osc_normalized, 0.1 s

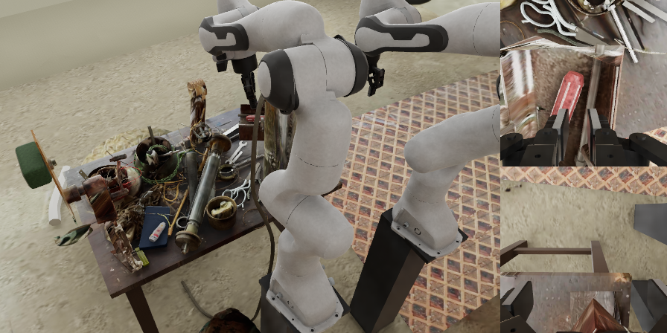R 338 -228 310, 1 -2 -100, -100 -2 -1, 85. L 468 91 290, -30 -5 -95, 84 -49 -24, 16. Camera -470 640 1150, 59 -34 -73, -50 -86 -1

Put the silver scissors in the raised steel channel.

[0.000, 0.000, 0.000, 0.000, 0.000, 0.000, -1.00, 0.000, 0.001, -0.003, 0.000, 0.000, 0.000, 0.63]
